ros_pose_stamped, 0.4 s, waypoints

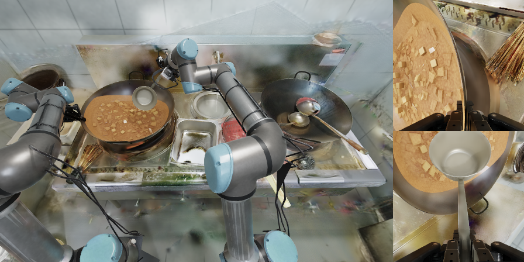R 759 139 438, 60 44 -67, 17 75 64, 16. L 602 591 246, 21 -44 -88, -35 80 -48, 8. Camera -75 -14 965, 63 -1 -77, -2 -100 0
right_pose: {position: {x: 0.7587, y: 0.1391, z: 0.4376}, orientation: {x: 0.185, y: 0.895, z: 0.302, w: 0.270}}
right_gripper: {position: 0.0160}
left_pose: {position: {x: 0.6017, y: 0.5912, z: 0.2455}, orientation: {x: -0.198, y: 0.948, z: -0.243, w: 0.059}}
left_gripper: {position: 0.0080}

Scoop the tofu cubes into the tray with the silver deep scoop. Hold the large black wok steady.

right_pose: {position: {x: 0.7543, y: 0.2105, z: 0.4623}, orientation: {x: 0.000, y: 0.905, z: 0.280, w: 0.321}}
right_gripper: {position: 0.0000}
left_gripper: {position: 0.0005}
